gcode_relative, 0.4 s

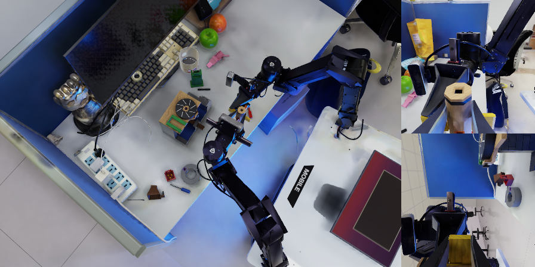R 381 -76 184, 29 96 0, -1 0 -100, 23. L 348 -61 209, -2 -100 0, -100 2 1, 26. Camera 269 337 1332, 14 -23 -96, -86 -50 0

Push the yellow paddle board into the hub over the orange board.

T1 G91 G1 X-17.1 Y-0.9 Z-5.2 A0.1 B0.6 C1.4 S10.3
T2 G91 G1 X0.0 Y0.0 Z-1.7 A0.4 B0.7 C0.4 S12.0
